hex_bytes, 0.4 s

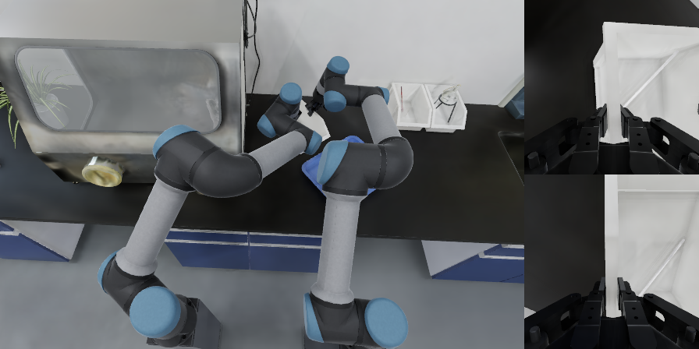R 248 960 942, -16 98 15, -81 -4 -59, 12. L 132 967 865, 5 94 33, 82 -23 52, 10. Camera 1069, 2 85 53, 100 -2 0

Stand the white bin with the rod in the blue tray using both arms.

79E8125CF800800800FFF8738875E1800800800FFF
